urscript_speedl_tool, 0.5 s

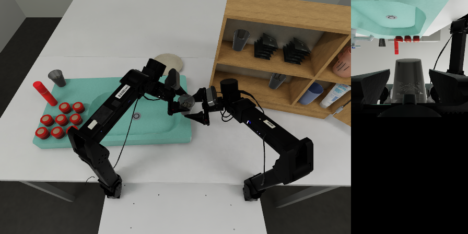R 47 654 466, -98 22 0, 0 -1 -100, 72. L 43 617 467, 82 58 0, 1 0 100, 65. Camera 837, 0 84 54, 100 0 0

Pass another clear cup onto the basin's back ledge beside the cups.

speedl(in_tool([0.016, -0.008, -0.146, 0.19, 0.01, 0.06]), a=5) # right
rq_move(18) # right
speedl(in_tool([0.063, 0.038, -0.142, -0.28, 0.00, -0.20]), a=5) # left
rq_move(105) # left
